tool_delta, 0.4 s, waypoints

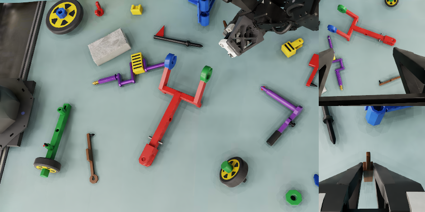R -14 663 447, -57 71 40, 64 8 77, 10. L -384 314 283, 77 64 -8, -11 1 -99, 67. Camera 707, -25 89 37, 96 27 0

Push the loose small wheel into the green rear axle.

R485520495488479513490 L500500500500501499500
